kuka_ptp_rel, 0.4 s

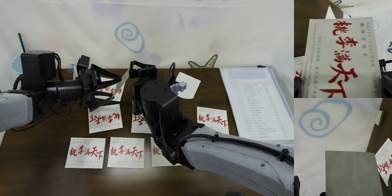R joints 35 84 30 36 19 99, 365 -43 150, 92 25 -31, -31 -4 -95, 98. L joints -9 99 47 11 62 -51, 350 26 133, 22 -93 -31, 3 -31 95, 89. Camera 62 -15 580, 48 -11 -87, -11 -99 6

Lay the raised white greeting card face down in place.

R: PTP_REL {A1 -0.45, A2 4.15, A3 -2.33, A4 11.12, A5 -1.63, A6 4.72}
R: GRIP(98.2)
L: PTP_REL {A1 -1.10, A2 -1.94, A3 -6.72, A4 14.44, A5 -3.27, A6 -20.95}
L: GRIP(86.0)
